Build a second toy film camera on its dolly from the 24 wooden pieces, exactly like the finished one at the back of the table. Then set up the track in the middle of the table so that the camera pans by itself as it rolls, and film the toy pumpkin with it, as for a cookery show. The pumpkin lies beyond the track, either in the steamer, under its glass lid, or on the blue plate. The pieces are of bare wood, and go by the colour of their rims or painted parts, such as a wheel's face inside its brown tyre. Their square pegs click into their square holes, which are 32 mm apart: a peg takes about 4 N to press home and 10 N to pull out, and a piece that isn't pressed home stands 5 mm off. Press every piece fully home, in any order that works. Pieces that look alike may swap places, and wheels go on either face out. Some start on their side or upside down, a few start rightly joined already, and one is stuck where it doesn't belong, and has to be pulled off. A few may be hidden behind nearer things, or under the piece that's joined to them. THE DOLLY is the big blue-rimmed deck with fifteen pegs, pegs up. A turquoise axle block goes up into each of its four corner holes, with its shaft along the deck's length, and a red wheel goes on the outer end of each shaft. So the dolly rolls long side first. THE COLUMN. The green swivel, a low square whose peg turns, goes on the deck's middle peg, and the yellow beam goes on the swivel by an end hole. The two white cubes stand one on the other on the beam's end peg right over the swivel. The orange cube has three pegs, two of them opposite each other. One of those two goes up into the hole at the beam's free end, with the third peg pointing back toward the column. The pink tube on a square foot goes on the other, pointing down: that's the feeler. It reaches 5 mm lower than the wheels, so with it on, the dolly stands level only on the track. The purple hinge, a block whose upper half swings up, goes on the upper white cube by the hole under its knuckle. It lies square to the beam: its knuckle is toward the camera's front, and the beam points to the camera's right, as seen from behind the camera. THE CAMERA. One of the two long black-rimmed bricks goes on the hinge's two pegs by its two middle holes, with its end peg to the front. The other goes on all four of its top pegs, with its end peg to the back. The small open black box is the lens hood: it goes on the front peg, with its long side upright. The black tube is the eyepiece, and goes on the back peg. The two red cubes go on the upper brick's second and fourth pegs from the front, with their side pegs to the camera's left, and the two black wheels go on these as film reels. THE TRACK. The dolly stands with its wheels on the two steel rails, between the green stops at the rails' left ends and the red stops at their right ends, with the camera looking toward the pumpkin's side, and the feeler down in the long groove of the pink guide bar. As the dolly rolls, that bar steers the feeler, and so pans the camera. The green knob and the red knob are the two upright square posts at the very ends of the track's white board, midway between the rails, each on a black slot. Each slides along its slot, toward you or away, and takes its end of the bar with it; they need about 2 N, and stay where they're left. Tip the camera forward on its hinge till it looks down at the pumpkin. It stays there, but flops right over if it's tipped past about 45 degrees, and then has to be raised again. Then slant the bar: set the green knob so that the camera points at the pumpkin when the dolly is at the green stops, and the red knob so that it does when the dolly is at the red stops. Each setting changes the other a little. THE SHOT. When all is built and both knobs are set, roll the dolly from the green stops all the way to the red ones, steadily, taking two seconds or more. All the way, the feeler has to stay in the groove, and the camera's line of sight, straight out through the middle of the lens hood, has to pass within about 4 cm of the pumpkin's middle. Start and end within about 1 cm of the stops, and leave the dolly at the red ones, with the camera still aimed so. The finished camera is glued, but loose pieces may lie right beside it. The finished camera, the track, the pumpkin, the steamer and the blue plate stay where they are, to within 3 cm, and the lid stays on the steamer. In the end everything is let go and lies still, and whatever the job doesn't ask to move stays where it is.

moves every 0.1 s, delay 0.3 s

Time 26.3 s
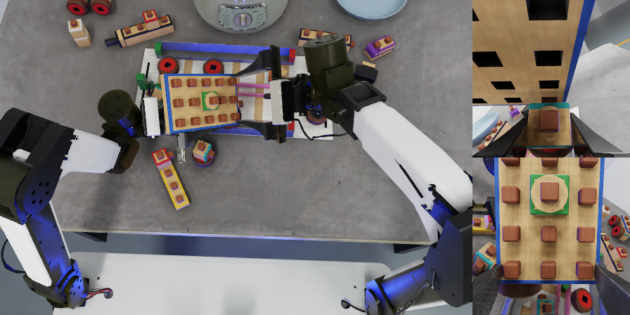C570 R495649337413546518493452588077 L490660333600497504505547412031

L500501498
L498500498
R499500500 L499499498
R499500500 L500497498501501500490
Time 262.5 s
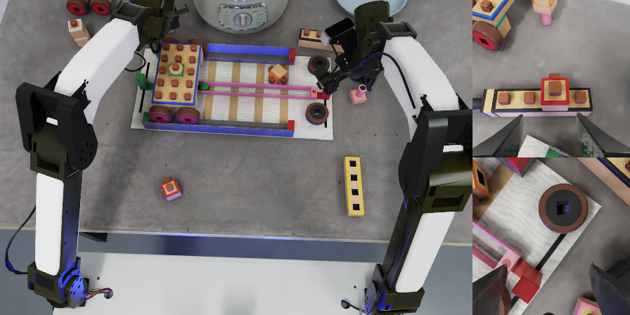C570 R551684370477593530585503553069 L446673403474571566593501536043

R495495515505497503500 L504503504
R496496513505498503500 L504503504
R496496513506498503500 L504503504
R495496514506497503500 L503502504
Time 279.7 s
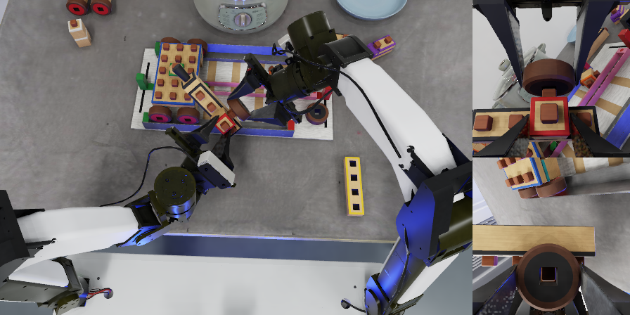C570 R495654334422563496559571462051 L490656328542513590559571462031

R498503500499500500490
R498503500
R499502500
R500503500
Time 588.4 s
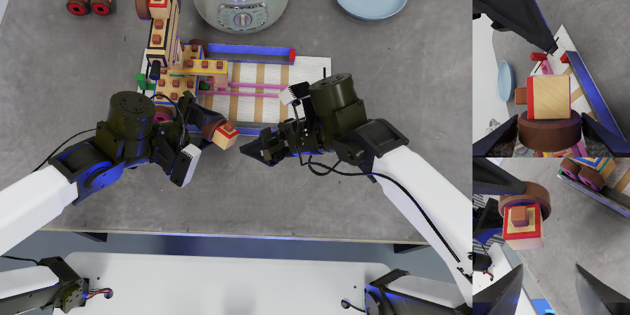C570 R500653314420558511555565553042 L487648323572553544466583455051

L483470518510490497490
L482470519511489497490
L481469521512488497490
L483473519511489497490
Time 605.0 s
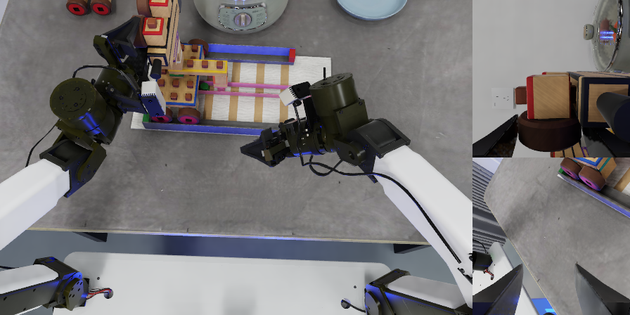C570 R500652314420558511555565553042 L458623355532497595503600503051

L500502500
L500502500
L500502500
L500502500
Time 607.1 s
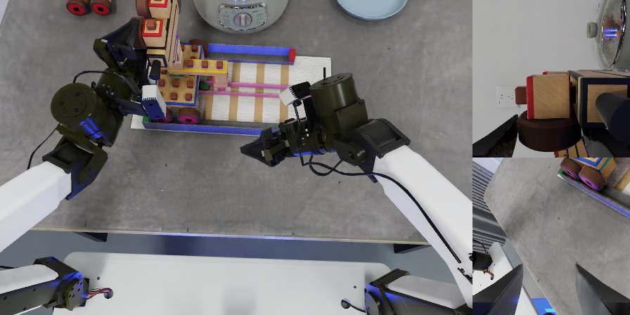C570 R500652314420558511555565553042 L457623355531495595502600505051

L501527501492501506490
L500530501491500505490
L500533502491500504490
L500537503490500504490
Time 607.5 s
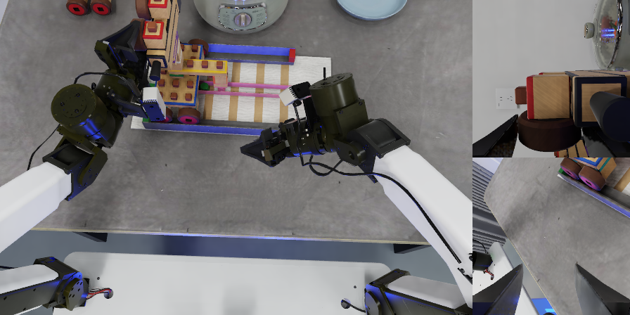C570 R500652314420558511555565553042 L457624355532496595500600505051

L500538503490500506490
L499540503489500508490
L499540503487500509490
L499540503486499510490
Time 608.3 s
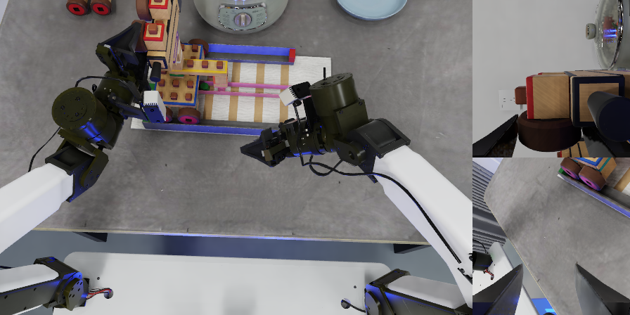C570 R500652314420558511555565553042 L458624354533494594499600507051

L499541501485499504490
L500542501486500503490
L500541501488500504490
L500540502489500505490
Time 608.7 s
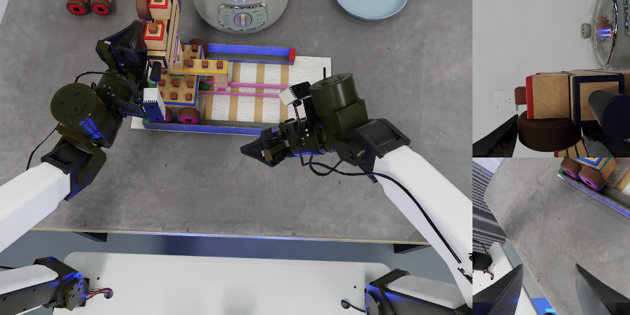C570 R500652314420558511555565553042 L458624355532497595498600503051

L500537502490500506490
L500534502490500507490
L500529502490500506490
L500523502491500504490
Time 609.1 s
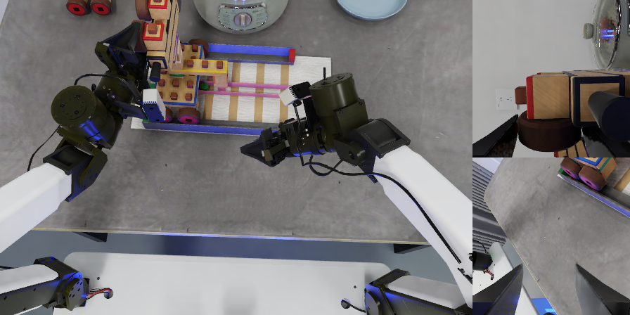C570 R500652314420558511555565553042 L457624355532495595500600505051

L500518501493500503490
L500513501495500502490
L500508501497500501490
L500503501499500501490
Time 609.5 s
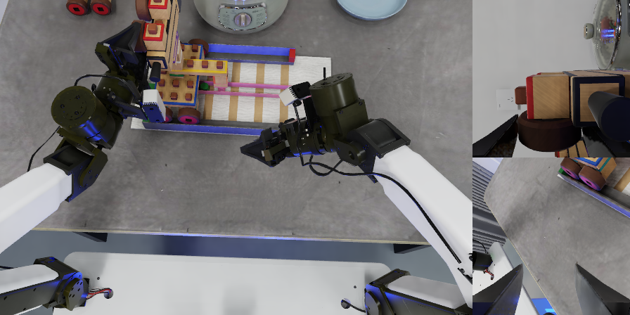C570 R500652314420558511555565553042 L457624354532495595500600506051

L500504502
L501505502
L501505502
L500506501
L500506501
L500506501
L501506501
L501506501
L500505501
L500504502
L500502503497500501490
L500501503496500501490
L500500504495500501490
L499497505494500500490
L499496507493500500490
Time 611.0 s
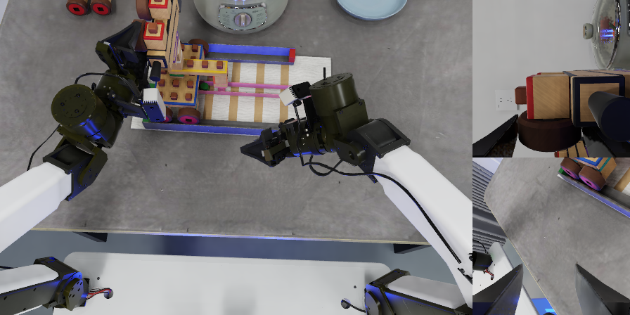C570 R500652314420558511555565553042 L458624355532496595499600504051

L499496507492500500490
L498496507492499500490
L498496507492499499490
L498496507492499499490
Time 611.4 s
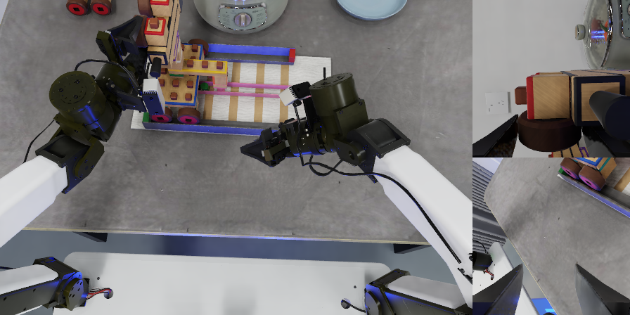C570 R500652314420558511555565553042 L458624357533504594497600496051

L498496508492499499490
L498496508491499499490
L498497507491499499490
L498497507491500500490
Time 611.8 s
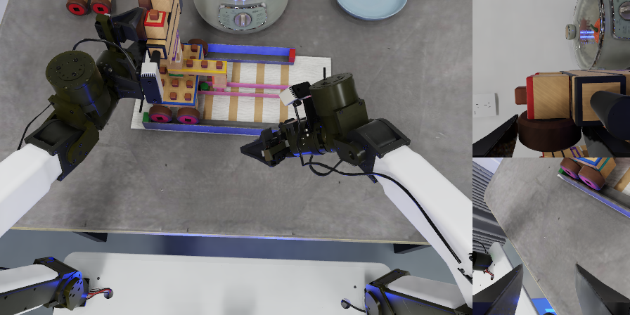C570 R500652314420558511555565553042 L458622359532514594496599486051

L499498507492500500490
L499498508492499499490
L498498508492499499490
L498499505494499499490
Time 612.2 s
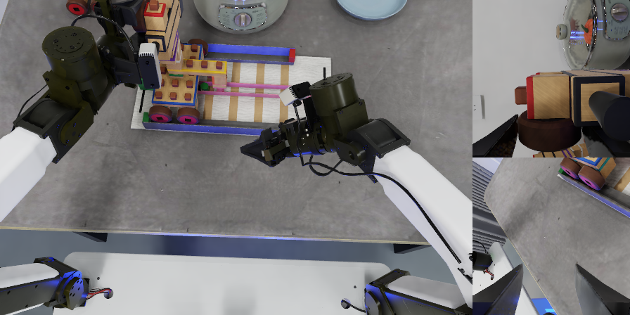C570 R500652314420558511555565553042 L458621362532524592496597476051

L499499504494500499490
L499499506493500500490
L499499505495500499490
L499500504496499499490
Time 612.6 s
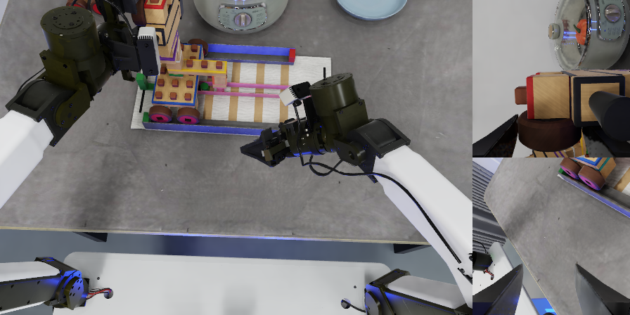C570 R500652314420558511555565553042 L458620364532532589495595468051

L499499505495499499490
L499499504495499499490
L498500503496500500490
L498500502
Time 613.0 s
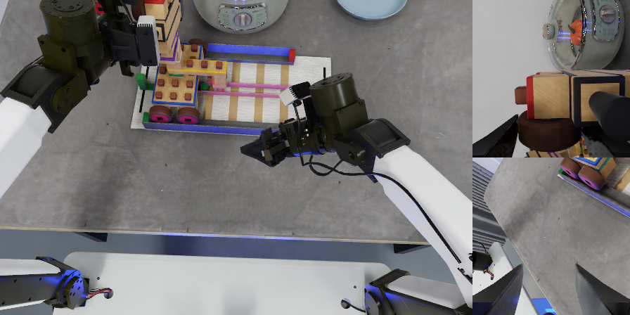C570 R500652314420558511555565553042 L458619366532538587495592462051

L499500502
hold
hold
hold
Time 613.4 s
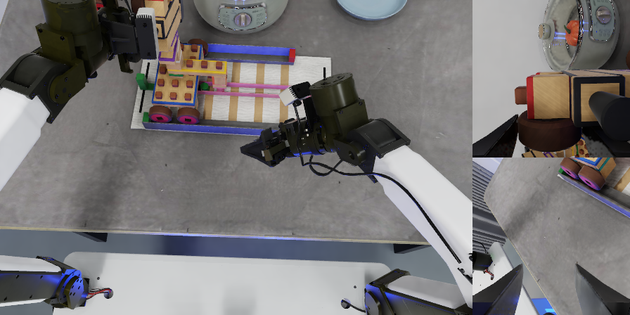C570 R500652314420558511555565553042 L458619367532541586495591458051

hold
hold
hold
hold
hold
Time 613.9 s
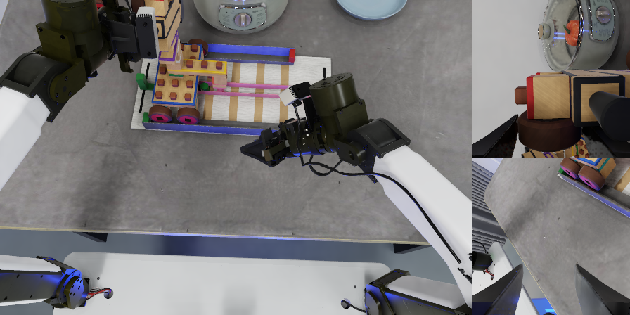C570 R500652314420558511555565553042 L458619367532541585495591458051

L499499502498499500490
L499499502
L499500501498500500490
L499500501
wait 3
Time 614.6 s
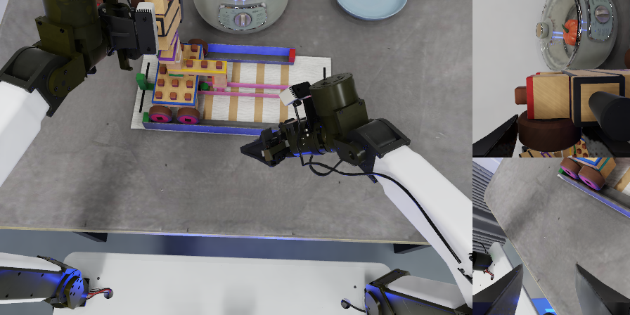C570 R500652314420558511555565553042 L458619368531543585495590456051

hold
R502502502500501499500 L500500500499500500514
R504503504500502498500 L500500500499500500514
R509505509500504495500 L500500500500500500511
R513508513501506494500 L504491500503501498500
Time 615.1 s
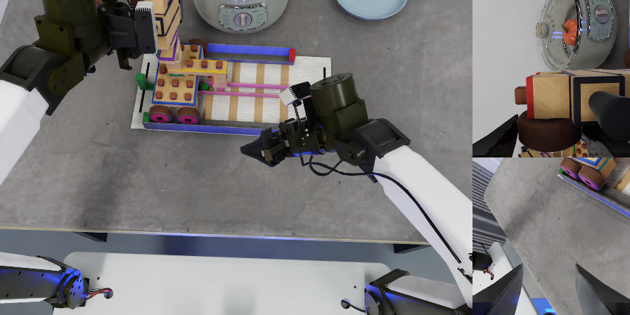C570 R500652314420558511555565553042 L458619368531544584495589456051

R517511516501508492500 L505489499504501498500
R519512519501509490500 L504489499504501498500
R521513520501509489500 L502488496504501498500
R521513520502509490500 L501487493504502498500
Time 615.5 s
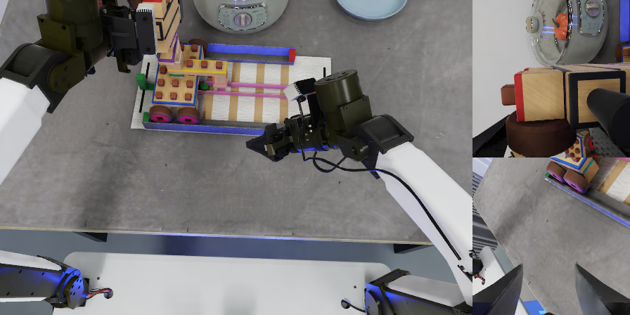C570 R504654318423562516561562550042 L456622368528548583494587452064

R521513520501509490500 L500484488504502498500
R521512520501510490500 L499481484504502498500
R522512520501510490500 L498480480503502498500
R522512520501510490500 L497480478503502498500
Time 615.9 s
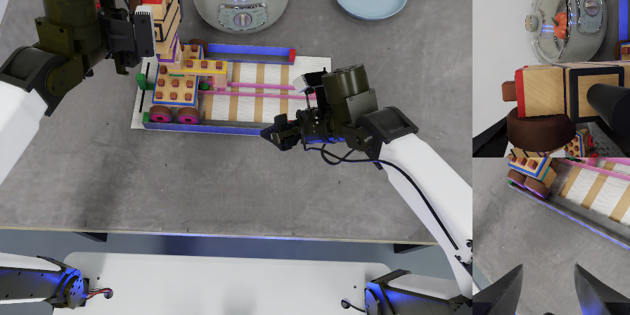C570 R511658325434571525573553543042 L456622366528548583494587452064

R522513521501510489500 L496488481500502497500
R522512520501510489500 L496495485497503496500
R522512520501510490500 L496510494492504495500
R522512520501510490500 L497519500488504494500
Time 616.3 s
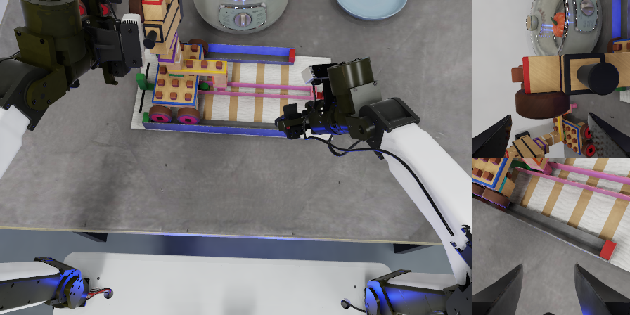C570 R520662332447578534584543534042 L453618359528548583494587451064

R521511520501510491500 L498524505486504494500
R520510519502510491500 L499525507486504494500
R514507514501507493500 L501514506492504494500
R514507514501507493500 L501514507492504494500
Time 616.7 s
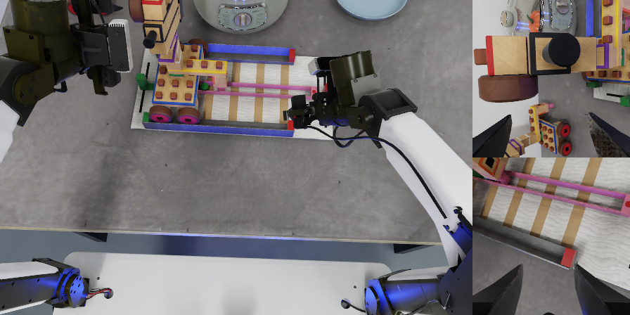C570 R527667339461583540592532524042 L448626358530561574495578438064

R517508516501508493500 L500517509490505493500
R515508514501507494500 L501515507492504494500
R515508514501507493500 L502517507491504495477
R517508516502508492500 L501518510490505494477
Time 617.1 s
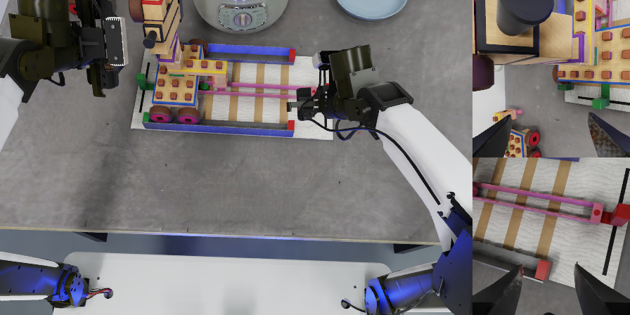C570 R533669345472586544596523516042 L446638360534572560497565424064

R515507514501508493500 L501516508492504495487
R515507514501508494500 L501517507491504495500
R517508516501508493500 L501518510490505494500
R515508513501507494500 L501516509491504495500
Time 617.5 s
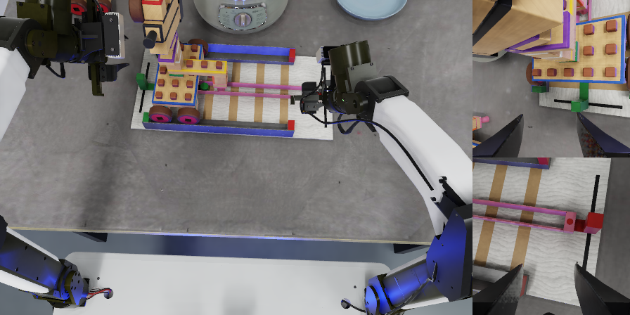C570 R539672350484587546599514508042 L443649363537581546498550413042

R514509513501507494500 L500519507490504495500
R513511515501507494500 L501520510489505494500
R512510512501506495500 L501518508492504494500
R509509509501504496500 L500518506491503495500
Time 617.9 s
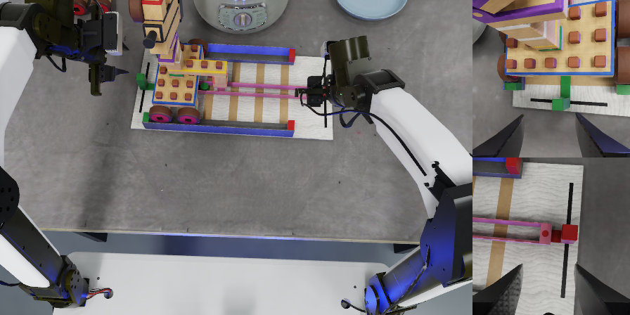C570 R544675355494588548600507501042 L440659365540586531497534406041

R506508509501503497500 L502514510492504494500
R506509508500503498500 L502517509492504494500
R505506505 L503510504495503495500
R503504503 L504505505497502496500
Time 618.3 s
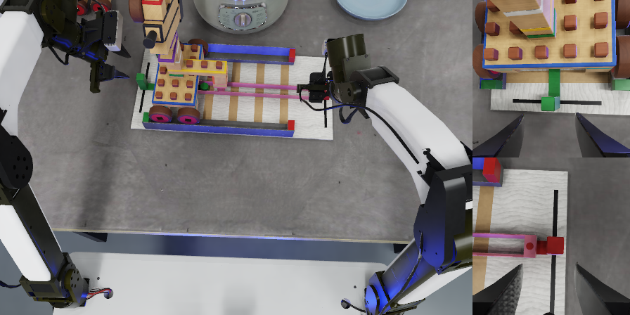C570 R547678358500587549600502496042 L438667367543589517496521402041

R502504503 L505503507498502496500
R502504503 L504506506497502496500
R502504502 L504505505497502496500
R502504502 L504503505498502496500
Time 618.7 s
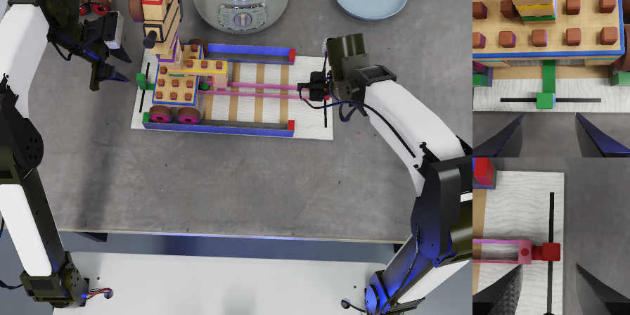C570 R548680360502587549600501495042 L437675369545589506495509401041

R502503502 L506500504500502496500
R503503501 L506500504500502496500
R503503501 L505500506500501496500
R502502501 L504502506499501496500
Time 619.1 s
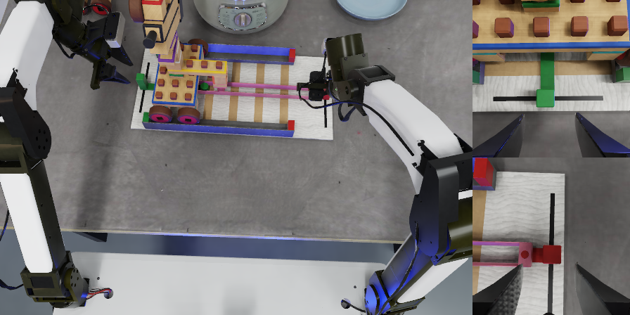C570 R548681361502587549600501495042 L436679370546589499494502400041

R502502501 L505500504500501496500
R502502501 L506497503502502496500
R502503500 L507495504503502496500
R502503500 L507495504503501497500
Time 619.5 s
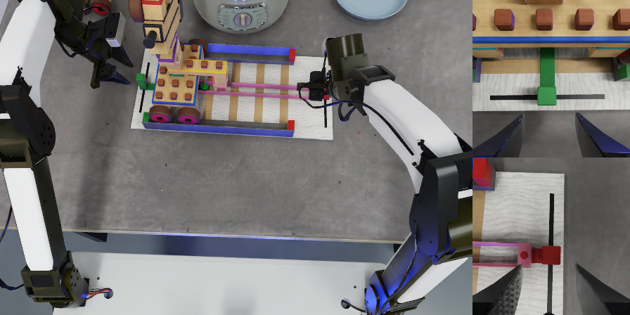C570 R548681361502587549600501495042 L435681371546588496494499400041

R502503500 L507495504502501497500
R502503500 L506496504502501497500
R502503500 L506496504503500497500
R502503500 L506496504503501497500
